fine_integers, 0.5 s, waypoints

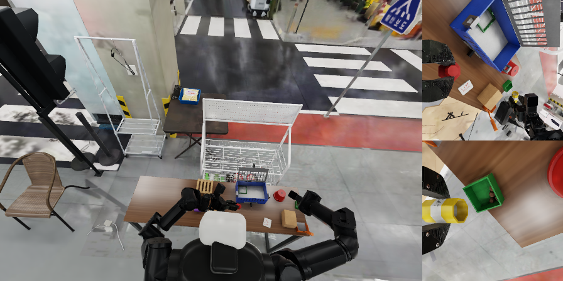R 404 -664 86, 26 -50 -83, 70 -49 51, 36. L 349 -130 192, 18 -81 -56, -78 -46 43, 18. Camera -51 58 1303, 64 0 -77, 4 -100 3
40351,-66356,8559,23033,10927,245,3579,34855,-13025,19215,20667,-8949,6979,1757

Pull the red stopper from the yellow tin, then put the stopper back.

39522,-66016,9709,25643,8424,3864,0,34835,-13049,19228,20659,-8958,6971,0
